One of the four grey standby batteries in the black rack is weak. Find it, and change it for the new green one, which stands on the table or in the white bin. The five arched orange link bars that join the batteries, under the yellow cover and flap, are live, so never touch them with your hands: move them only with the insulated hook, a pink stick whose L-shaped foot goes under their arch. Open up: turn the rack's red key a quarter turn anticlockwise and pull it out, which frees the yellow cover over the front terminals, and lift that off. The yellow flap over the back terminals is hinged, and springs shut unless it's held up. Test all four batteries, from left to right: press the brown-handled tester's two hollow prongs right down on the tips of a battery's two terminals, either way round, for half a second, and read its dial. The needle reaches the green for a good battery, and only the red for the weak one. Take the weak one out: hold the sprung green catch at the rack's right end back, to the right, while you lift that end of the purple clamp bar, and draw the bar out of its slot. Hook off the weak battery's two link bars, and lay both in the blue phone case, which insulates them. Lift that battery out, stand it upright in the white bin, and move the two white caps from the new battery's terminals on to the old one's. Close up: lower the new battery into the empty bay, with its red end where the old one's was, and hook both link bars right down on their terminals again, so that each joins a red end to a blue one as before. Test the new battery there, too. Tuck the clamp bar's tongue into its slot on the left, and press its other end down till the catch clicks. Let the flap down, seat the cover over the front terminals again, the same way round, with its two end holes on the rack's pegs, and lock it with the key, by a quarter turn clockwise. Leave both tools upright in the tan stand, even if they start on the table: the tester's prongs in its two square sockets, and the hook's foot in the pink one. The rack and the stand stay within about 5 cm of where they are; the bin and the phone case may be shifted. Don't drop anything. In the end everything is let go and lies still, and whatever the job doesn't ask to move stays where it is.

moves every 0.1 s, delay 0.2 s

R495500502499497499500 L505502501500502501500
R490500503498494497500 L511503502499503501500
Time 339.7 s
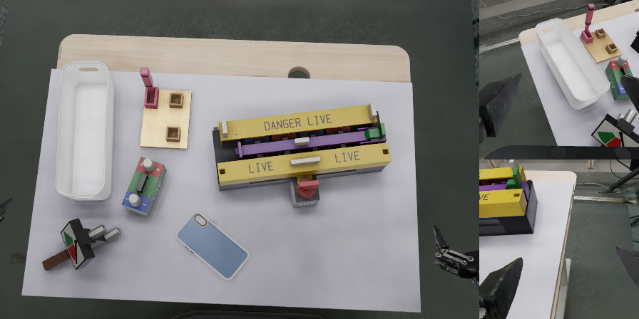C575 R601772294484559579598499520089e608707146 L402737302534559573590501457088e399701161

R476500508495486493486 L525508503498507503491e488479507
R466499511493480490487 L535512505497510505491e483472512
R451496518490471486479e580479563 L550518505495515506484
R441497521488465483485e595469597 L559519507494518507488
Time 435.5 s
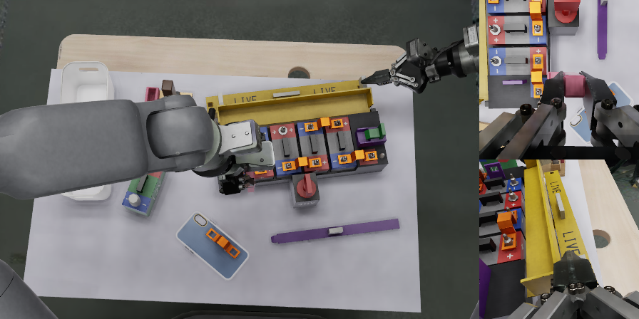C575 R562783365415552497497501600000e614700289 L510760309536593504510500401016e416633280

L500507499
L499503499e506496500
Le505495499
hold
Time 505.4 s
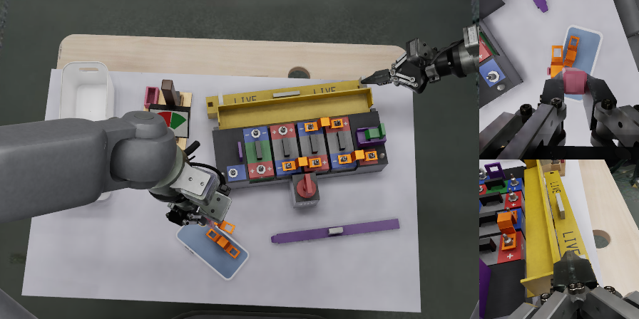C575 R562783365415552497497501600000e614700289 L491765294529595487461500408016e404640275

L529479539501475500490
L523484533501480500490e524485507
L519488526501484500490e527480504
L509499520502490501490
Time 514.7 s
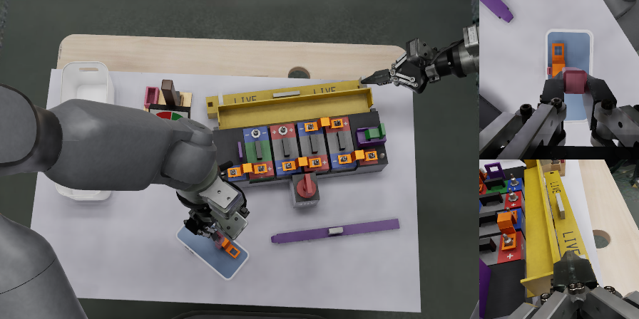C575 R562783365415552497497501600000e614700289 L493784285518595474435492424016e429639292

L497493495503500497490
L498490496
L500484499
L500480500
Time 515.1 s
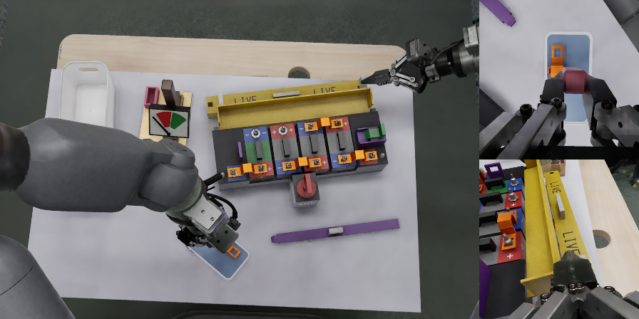C575 R562783365415552497497501600000e614700289 L493783283524595480435501424016e422638287

L501480500
L501483500
L501490500e492497493
L501496500e494501497
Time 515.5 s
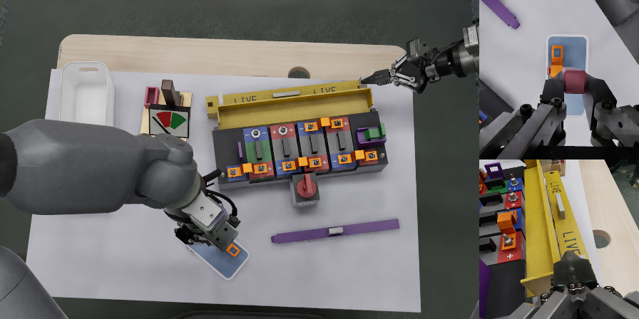C575 R562783365415552497497501600000e614700289 L492776283524595480435500424016e420634283

hold
hold
hold
L500494500
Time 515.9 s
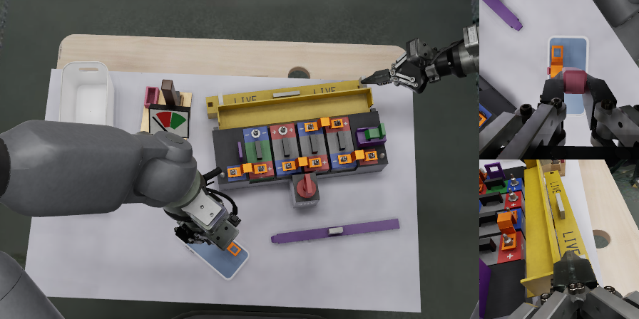C575 R562783365415552497497501600000e614700289 L493775283524595481436501424016e418633281

L500489500
L506483510500495499490
L511480518500492499490
L516472533501487500490
L520466541501484500490
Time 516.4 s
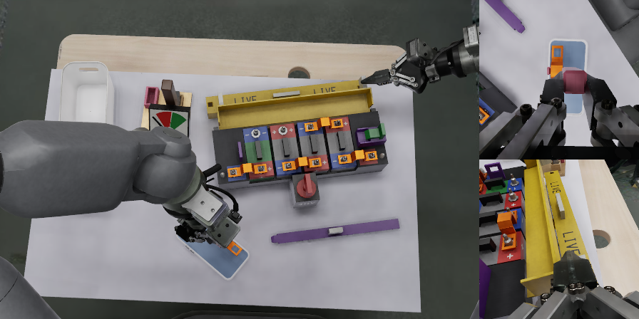C575 R562783365415552497497501600000e614700289 L494770284525595480439500421016e418631280

L524464549502482500490e501494495
L525464551502480500490e503497499
L528472553502479499490
L528482555501478499490
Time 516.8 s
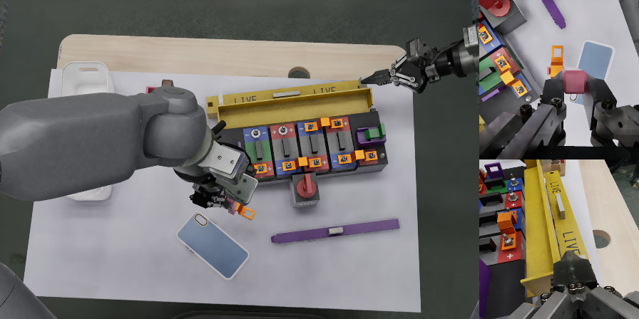C575 R562783365415552497497501600000e614700289 L501758300528595487459499409016e419629278

L529493557501477500490
L529499557501477500490
L525502549501480500490
L521504543501483499490e529503514
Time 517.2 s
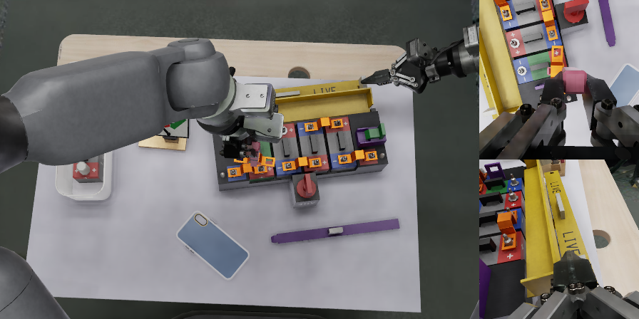C575 R562783365415552497497501600000e614700289 L513752324531595498494500400016e427630284

L515509528501489499490e526500510
L507514519501493501490
L501516508500497501490
L500514503
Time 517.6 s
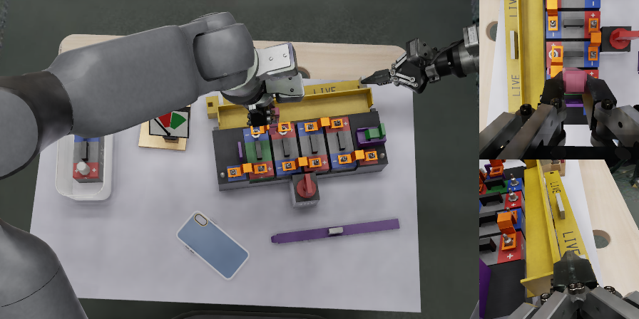C575 R562783365415552497497501600000e614700289 L519755336531595505512501401016e435632289

L499507502
L500502501e505497500
Le505496499
hold
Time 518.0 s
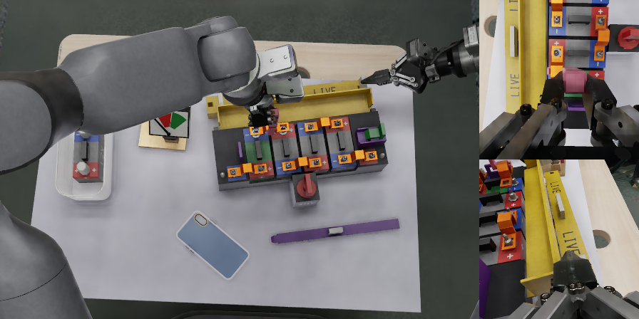C575 R562783365415552497497501600000e614700289 L519759337531595504512501401016e437634291

hold
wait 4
L500504501
L501508501
L500512501
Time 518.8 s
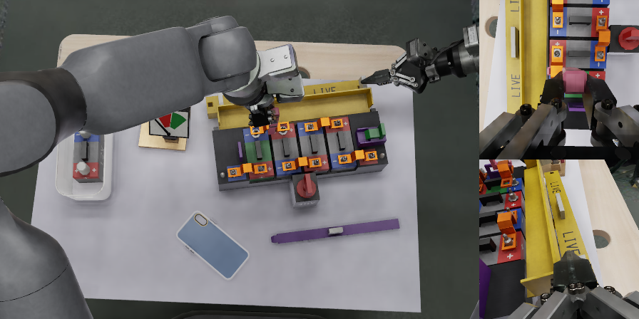C575 R562783365415552497497501600000e614700289 L519759337531595505512501401016e438633291

L500515500
L499516500
L499516500499501499490
L500515500
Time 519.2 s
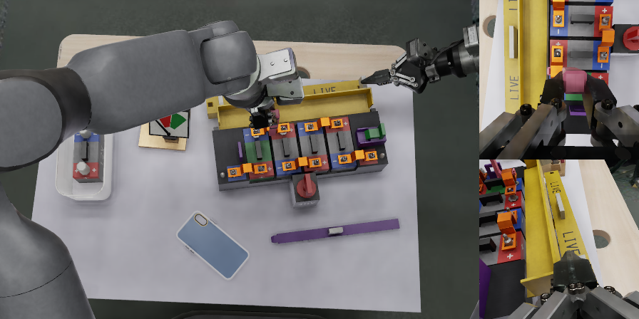C575 R562783365415552497497501600000e614700289 L520764337531595505512501401016e439636293

L500514500
L500509496
L500504492
L501502485
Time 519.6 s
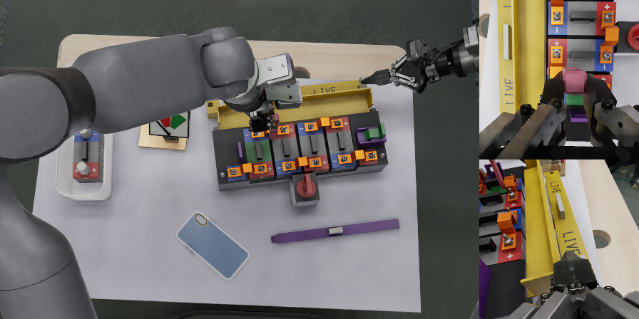C575 R562783365415552497497501600000e614700289 L520768337532595504512501401016e439638294

L501500482
L501500484
L501500488
L500495494
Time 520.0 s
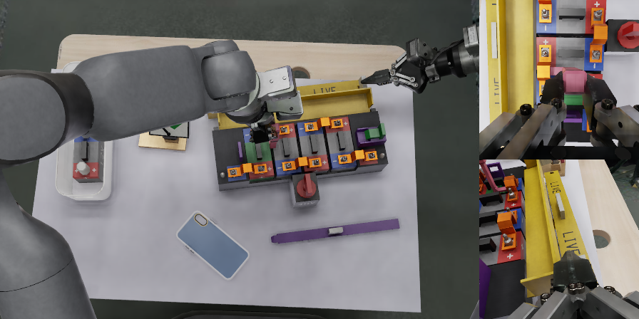C575 R562783365415552497497501600000e614700289 L520769332532595504512500401016e438637294

L500490498
L500489500
L500490500
L500494499
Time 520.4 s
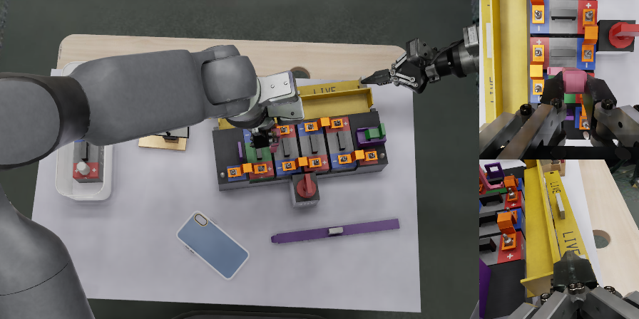C575 R562783365415552497497501600000e614700289 L520767330532595504512500401016e437636293

L501497500
hold
hold
L500495499
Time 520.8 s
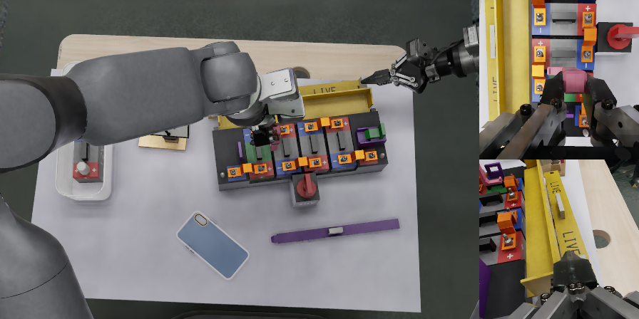C575 R562783365415552497497501600000e614700289 L520765331532595504512501401016e437635292

L500490499
L497488502507504501490
L494490504512507502490
L488492505522513503490
L483493509530518503490
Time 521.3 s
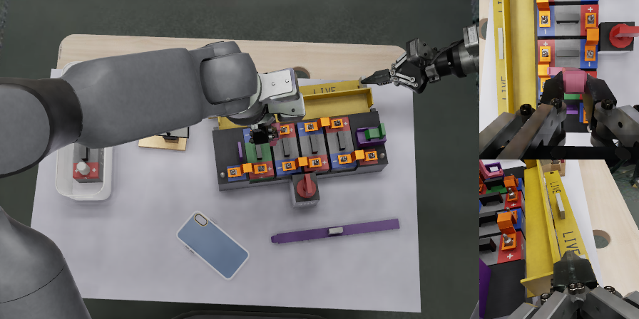C575 R562783365415552497497501600000e614700289 L519761332531595511507509401016e436631288

L481494504533522504490
L479495504535523505490
L477495504536525505490
L475496503536526505490e486507501
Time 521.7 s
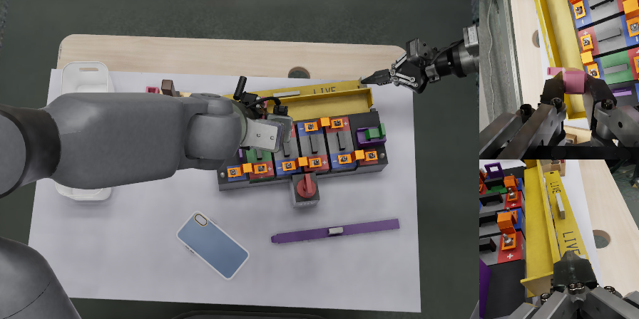C575 R562783365415552497497501600000e614700289 L514757338533584543481550416016e433626283

L472497505535530506490e485512505
L470499507534533507490
L466498512535537509490
L462498516534539511490
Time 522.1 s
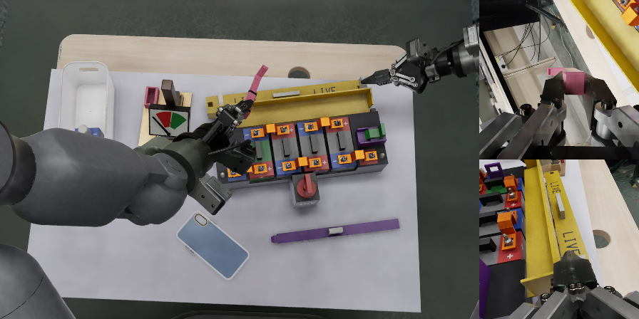C575 R562783365415552497497501600000e614700289 L506751343556552565447582479016e430628283

L460497522531541514490e501511509
L459495525529542517490e499509507
L461491528525541520490
L465492526521539523490
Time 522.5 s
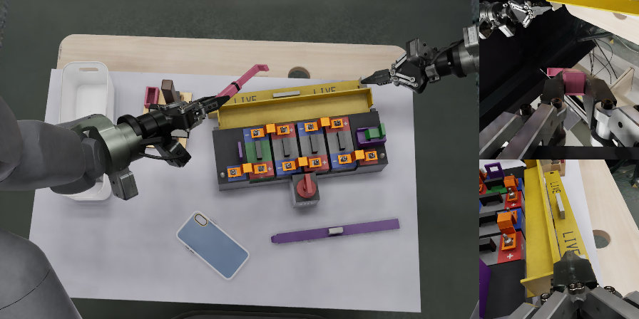C575 R562783365415552497497501600000e614700289 L495749345580540545442569542016e432631287

L470491525517535524490e518496503
L472492523514532525490e513496501
L475488522512528525490
L478487522511526527490
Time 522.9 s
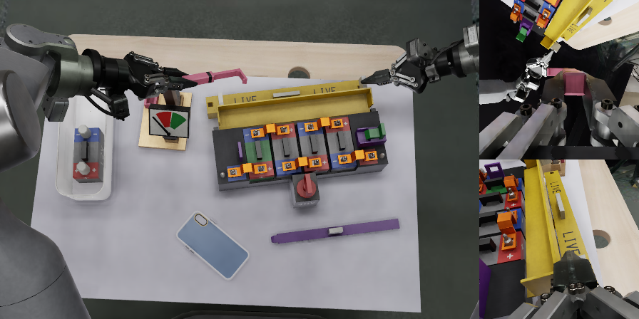C575 R562783365415552497497501600000e614700289 L481747351579560511461537584016e439630289

L478490518508522528490e527490496
L478491517507519528490e522491494
L482489518507516527490
L484491516506515528490
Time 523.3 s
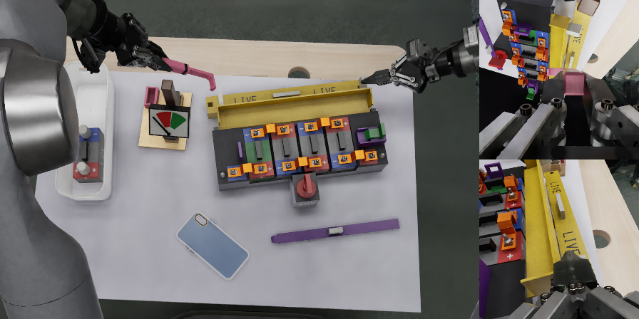C575 R562783365415552497497501600000e614700289 L471744357551586494484516597016e450627289

L481498514506513528490e522495495
L480503514506512528490e502497497
L489513512505510524490
L493522511504509522490
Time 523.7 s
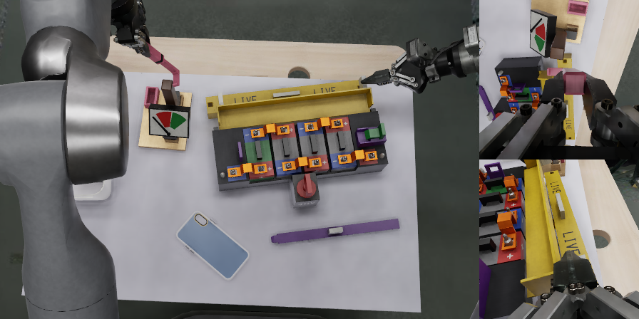C575 R562783365415552497497501600000e614700289 L460743363509599494500506600016e461625287

L491537506503506520490e497518516
L494547504503504517490e495525520
L498553500502502510490
L501553498500501505490
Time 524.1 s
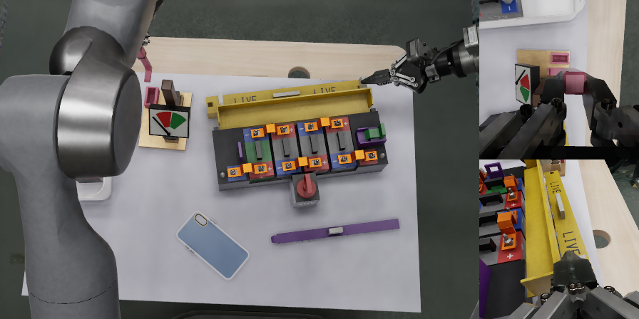C575 R562783365415552497497501600000e614700289 L454751368476597501508501600016e461629291

L498546497
L499540498e484527516
L499527499e477520512
L503519498
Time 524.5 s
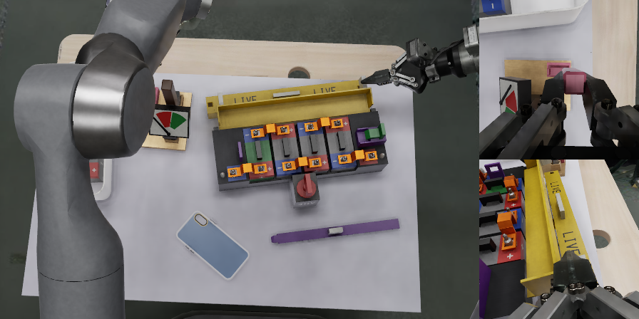C575 R562783365415552497497501600000e614700289 L454770368468595502510501600016e461639298

L503509500
L500504501e495503502
Le495502501
hold
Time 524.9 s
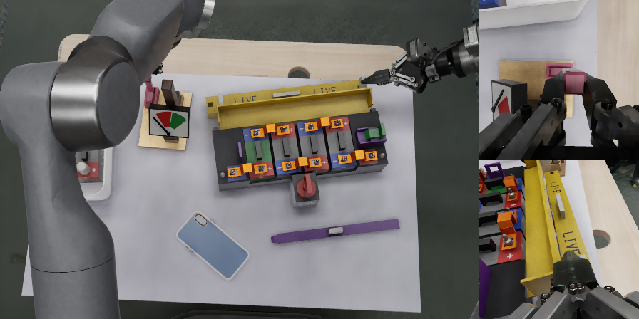C575 R562783365415552497497501600000e614700289 L454776368468595502510501600016e456644301

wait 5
L501500499
L501501499
L501503499e485505502
L501505499e480508503
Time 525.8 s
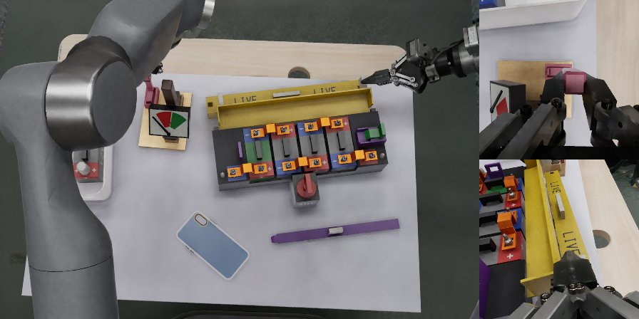C575 R562783365415552497497501600000e614700289 L454777368469595502510501600016e454645301

L504506497
L504505498
L501504500
L500505500e486508502
